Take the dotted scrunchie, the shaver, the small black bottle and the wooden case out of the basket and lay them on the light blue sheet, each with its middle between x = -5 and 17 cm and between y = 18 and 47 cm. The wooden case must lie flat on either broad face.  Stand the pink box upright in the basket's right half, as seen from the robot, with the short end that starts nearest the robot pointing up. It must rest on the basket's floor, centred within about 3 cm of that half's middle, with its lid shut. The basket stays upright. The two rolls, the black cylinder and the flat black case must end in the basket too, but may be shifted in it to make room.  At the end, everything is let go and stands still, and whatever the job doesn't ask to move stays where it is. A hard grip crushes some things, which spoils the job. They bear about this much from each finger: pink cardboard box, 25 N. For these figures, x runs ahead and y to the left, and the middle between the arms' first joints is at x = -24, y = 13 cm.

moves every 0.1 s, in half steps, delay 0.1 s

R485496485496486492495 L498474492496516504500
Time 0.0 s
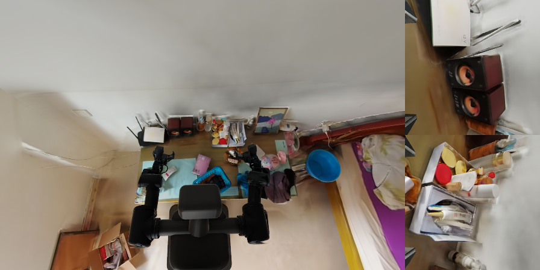C568 R576811355473557577594500533107e575777231 L441812351510559580599502486106e430778226

R472492470491474483495 L495448484490530507500
R468488462491468479491 L485430487493536510500
R463490460491468479494e572474492 L485432487495536510500e400464532
R466492462489468479491e572470500 L481446479493534512500
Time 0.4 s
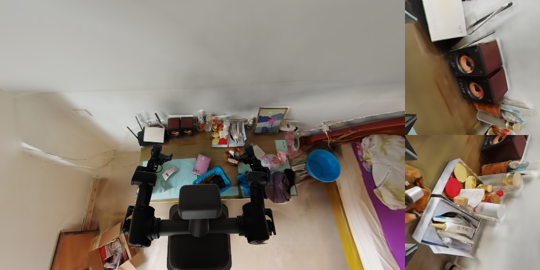C568 R571809349467565569587492549100e583774230 L440804347525564572594503465106e417774230

R465492460489466479494 L478456473493536512500
R466488462491466479491 L478470467493536510500
R466490462491468479494 L472478466491534511500
R466490462491468479491 L471490458489536511493
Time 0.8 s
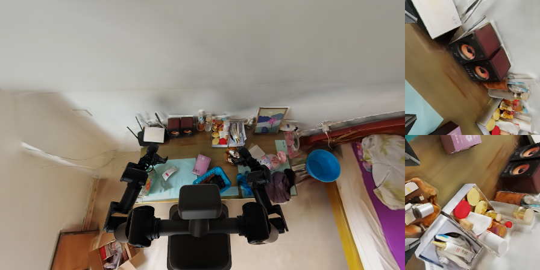C568 R564807341463575555571485568090e596768231 L437796341538571560581506441106e398764232

R464488464491466481494 L469494456491536513493
R464488464493466478492 L467502450491534513492
R466490464495466478494 L469502450489534511500
R462492462497466478492 L467504450489534511495
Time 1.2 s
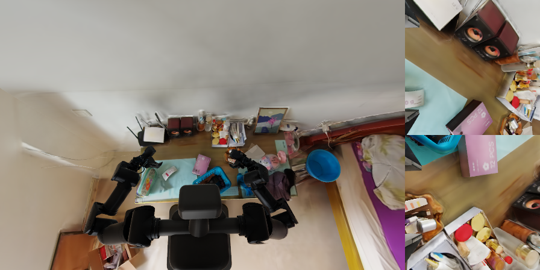C568 R557806333463584541551482584081e606761236 L432794331546577543562507422099e385750230

R464494462497468478494 L467502452489536511500
R459494460497466478492 L467504448489536511495
R462494462499466478494 L465504450489534511500
R459498460501466478492 L467504450489534511495
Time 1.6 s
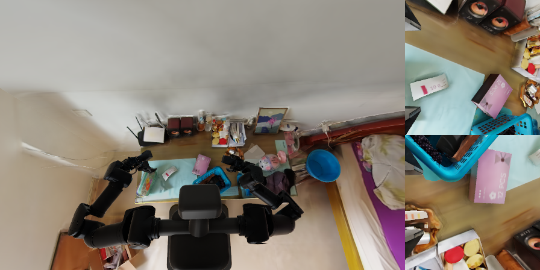C568 R550806324469590530527478594072e612755244 L427794321550583524538504408094e377738229

R459500460503466478495 L467502452489534511500
R457504459503466480493 L478504471492520506500
R457504459505466480495 L489504491
R457508457507466480493
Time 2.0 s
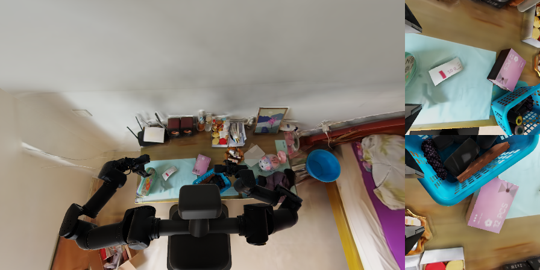C568 R542806316478594525500474597064e614752252 L422794314549586510520500402090e373730228

R455510455507466480495
R455512455507468482494
R453512455509468481495
R459514458507470482494
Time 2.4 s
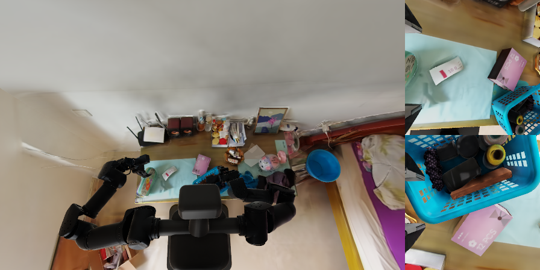C568 R534808307486595527474470592057e611752258 L422794314549587510520500402090e373730228

R464514462505474486495
R472512474505480488500
R483508483502488494500
R485506489502490496500
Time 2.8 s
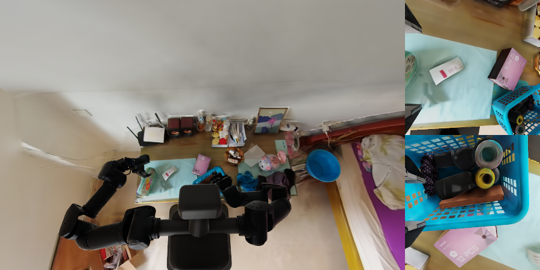C568 R528810301491595529457470585052e606756261 L422794314549587510520500402090e373730228

R487504489504490494500
R487506485502490494500
R487504489502490494500
R489502491502492494500
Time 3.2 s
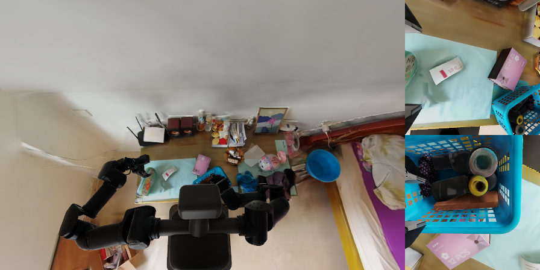C568 R525811298493595530450470581052e604757262 L422794314549587510520500402090e373730228

R489504491502492496500
R489504491502492496500
R492502495502494496500
R494502496
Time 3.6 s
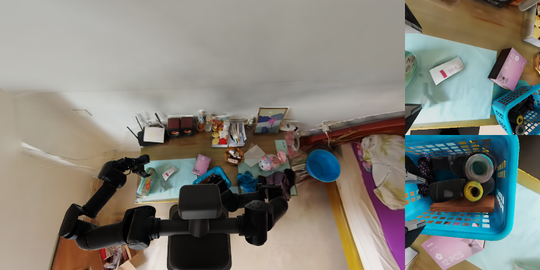C568 R524812296494595531445471578052e603758262 L422794314549587510520500402090e373730228

hold
hold
hold
R504530502498500502500
R506560504496498504500
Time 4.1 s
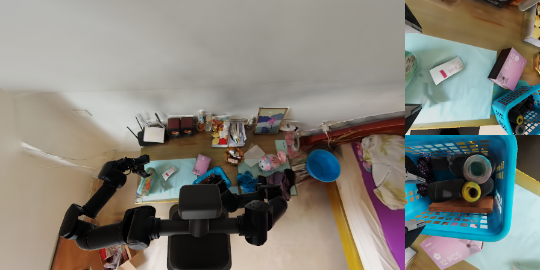C568 R523813296494595531444471577052e602758262 L422794314549587510520500402090e373730228

R512560501496500502500
R512558503496500502500
R510566501496498504500
R512554501
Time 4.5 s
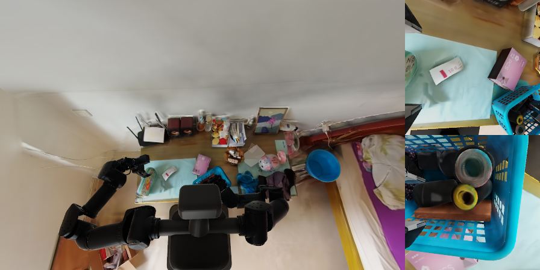C568 R523825297490595529444471577052e604758259 L422794314549587510520500402090e373730228

R510546499498502500500
R504544500
R502540498
R502524498
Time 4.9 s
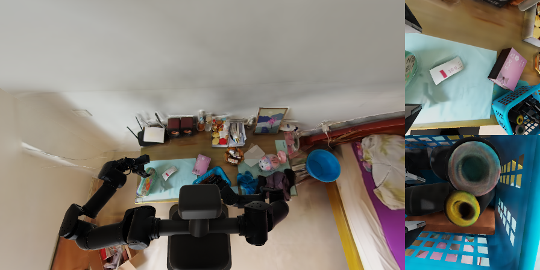C568 R525835297489595528444471577052e604759257 L422794314549587510520500402090e373730228

R500518498
R500520500
R500520498
R500512498
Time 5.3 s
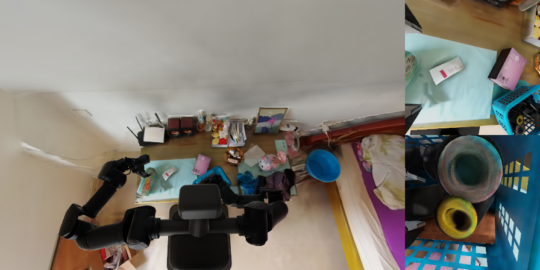C568 R525839297489595528444471578052e603760257 L422794314549587510520500402090e373730228

R500512498
R500514498
R500516498
R500514498
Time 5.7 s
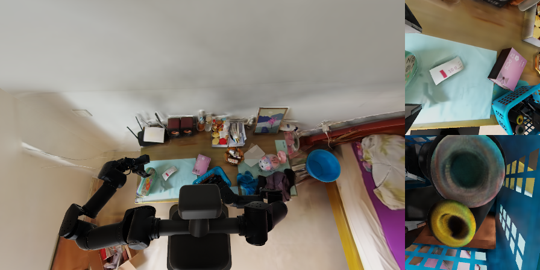C568 R525841297489595528444471577052e602761256 L422794314549587510520500402090e373730228

R500510496
R500506496
R500502498498500500492
R500500498498500500492
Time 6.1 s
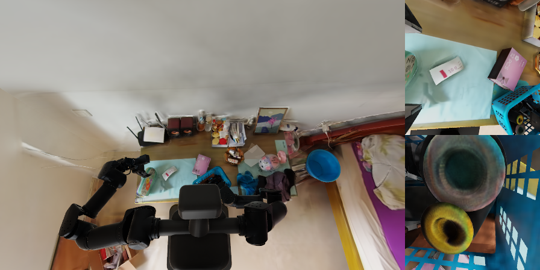C568 R525843297489595528444471578051e602761256 L422794314549587510520500402090e373730228

R500500500500500500484
R500500502500500502484
R500500502500500502484
R502500500500500500492
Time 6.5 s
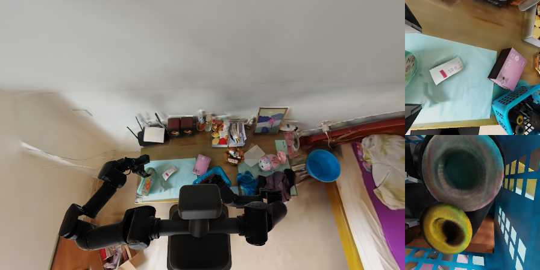C568 R525843297489595528444471578045e602761256 L422794314549587510520500402090e373730228

R500500498500500500492
R500500498500500500492
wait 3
R498476498
R496452498
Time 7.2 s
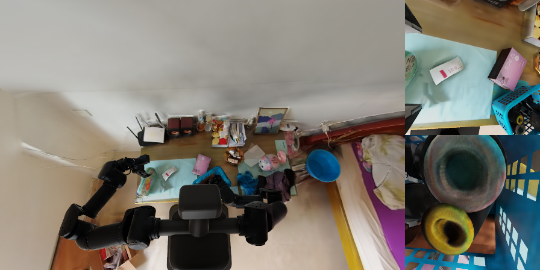C568 R525842297489596527444471578045e602761256 L422794314549587510520500402090e373730228

R494424502
R494410504
R494398504506500498490
R494390506508502494490
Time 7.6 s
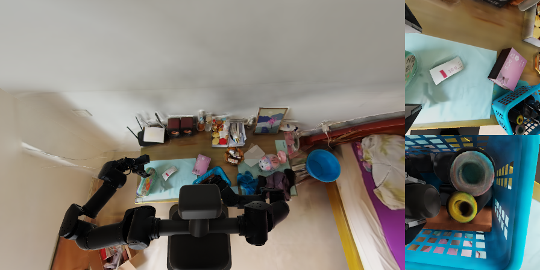C568 R525827296490596527444472578045e604759258 L422794314549587510520500402090e373730228

R462408502507490492490
R432424504509476491490
R418456503508470494490
R418482505508470496490
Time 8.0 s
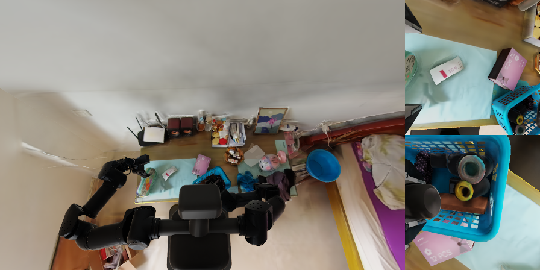C568 R517811295494595531435473571045e599760264 L422794314549587510520500402090e373730228

R440496504506478496490
R442498504504478496490
R434498502504474494490
R442496504506478496490
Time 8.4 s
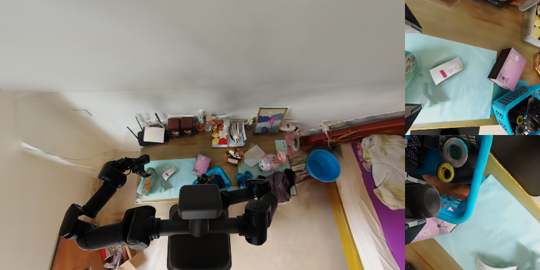C568 R504810295492594532422474557045e589763270 L422794314549587510520500402090e373730228

R440498504506478496490
R432502502504472494490
R440498504504478496490
R442500506506476496490
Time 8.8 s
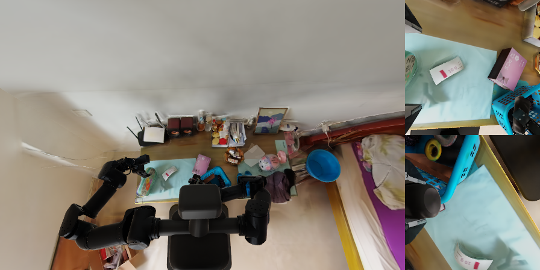C568 R491810294490594533412476541045e580764275 L422794314549587510520500402090e373730228

R434508498506470494490e446490539
R450504503506480496490e458488533
R454510503508476496490
R448522497508468494490
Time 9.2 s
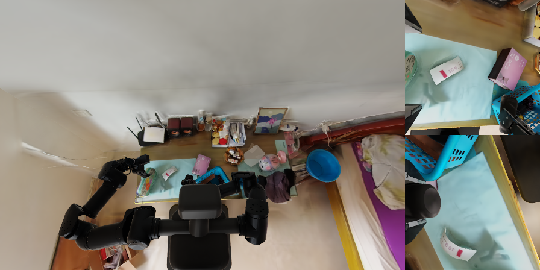C568 R480812293487593533406478525045e571763280 L422794314549587510520500402090e373730228

R451536493507466492490
R459546492510466493490
R477560489510466493490
R491566487508468494490
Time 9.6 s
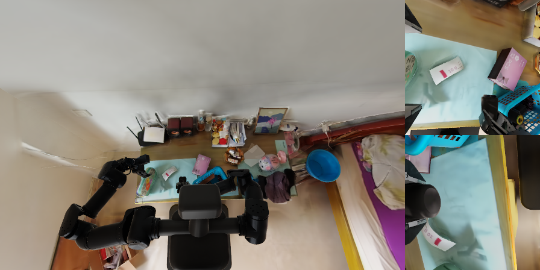C568 R471820291482592535402481499045e565762283 L422794314549587510520500402090e373730228

R502550492506480496490
R502550492506482496490
R499558490506478498490
R503556490506478496490e501512486
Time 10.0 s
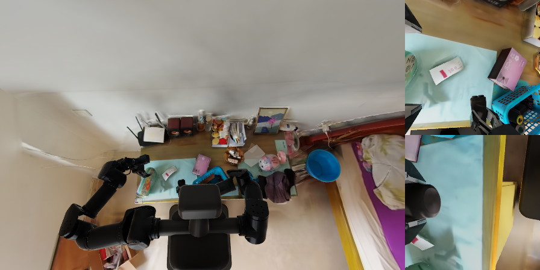C568 R470832288478591535403484482045e565762283 L422794314549587510520500402090e373730228

R504532498506488496490e501512484
R502528500
R498530500
R500530500500498500490
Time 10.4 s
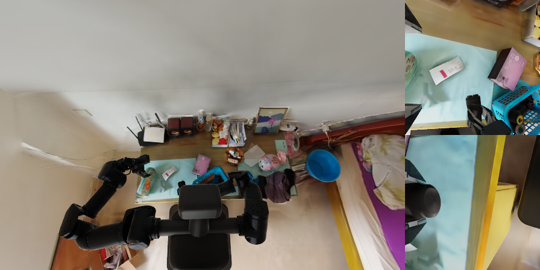C568 R471839287477591536404486474045e564764281 L422794314549587510520500402090e373730228

R500524498
R500518500
R498516500
R498516500e501512484
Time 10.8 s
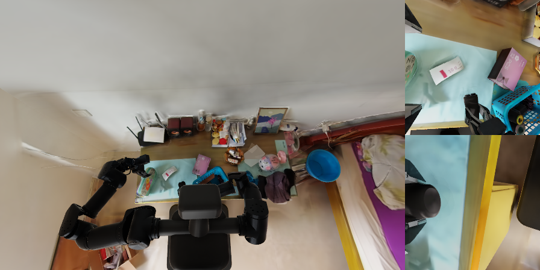C568 R471844287477591535405486473045e564765280 L422794314549587510520500402090e373730228

R500516500502498500490e501512482
R502516498
R502510502
R500504504
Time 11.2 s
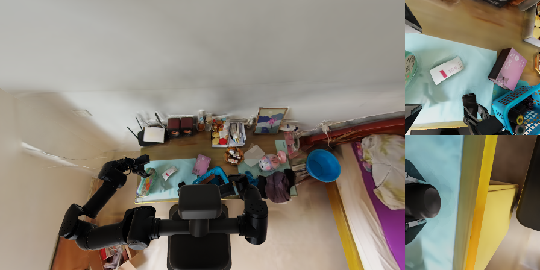C568 R471847286476590536405486472045e564767277 L422794314549587510520500402090e373730228

hold
hold
hold
R500502502500500498515
R500502502500500498515
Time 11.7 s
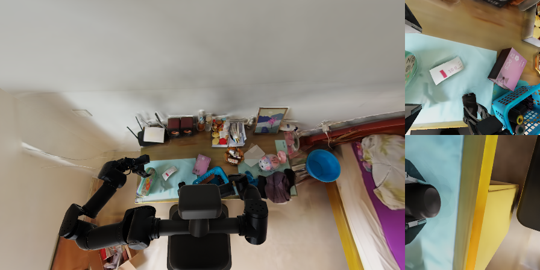C568 R471847286476590536405486472046e563767277 L422794314549587510520500402090e373730228

R500500502500500500512
hold
hold
hold
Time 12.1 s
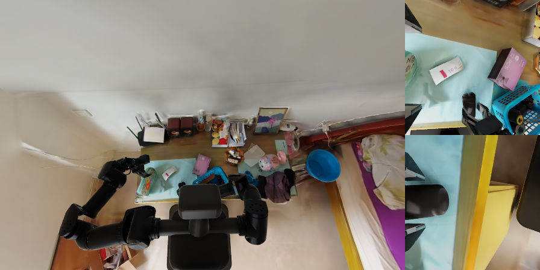C568 R471847286477590536405487472059e564767277 L422794314549587510520500402090e373730228

hold
R505468492
R511438483
R509416489496512504500
R510408497494526506500
R508406502493532508492
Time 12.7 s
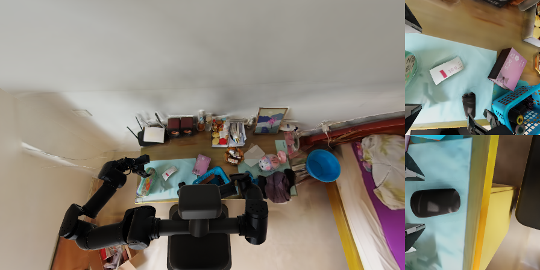C568 R473834285479591536403486478059e567766278 L422794314549587510520500402090e373730228

R508412496491534509492
R518426501491536509490e516514471
R526440504491536511494e522516469
R543460509491538511493
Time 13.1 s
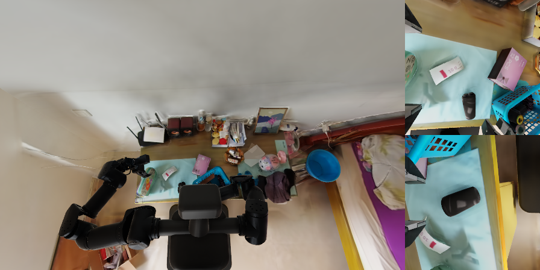C568 R476817286483592536402480504050e571767275 L422794314549587510520500402090e373730228

R551470515493536510495
R561486516495536508494
R567494520495536510500
R545500509496520506500
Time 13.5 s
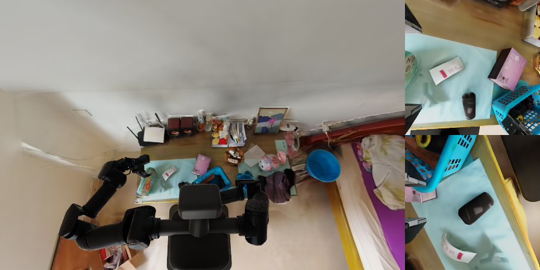C568 R487811290486592536409474531043e579768270 L422794314549587510520500402090e373730228

R547504511496520504500
R557504519496528508500
R551506515498524506500
R553506513496522506495
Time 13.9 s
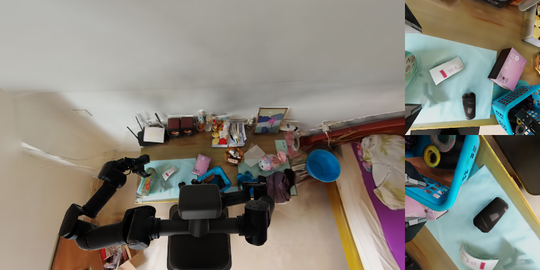C568 R498812294488592537417470547042e587767265 L422794314549587510520500402090e373730228

R561504516496528508495
R553504515496524504500
R547506511496522506500
R549504515498524508500
